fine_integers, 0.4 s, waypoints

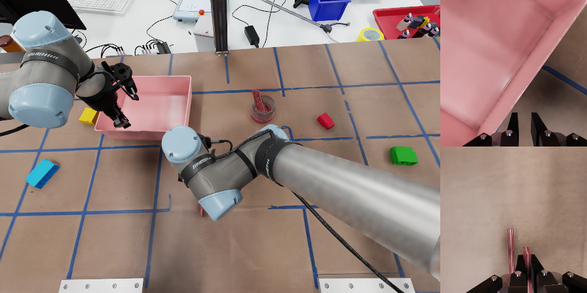R 397 76 27, 0 -1 -100, 1 -100 1, 7. L 558 303 166, 0 0 -100, -86 -51 0, 15. Camera 221 -17 704, 41 4 -91, -2 -100 -5
39720,7628,2675,31362,138,39,685,55822,30300,16612,27270,-15591,14,1507

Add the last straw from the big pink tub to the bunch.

40629,8533,2547,31372,131,51,33,55952,30335,16675,27243,-15630,12,1540
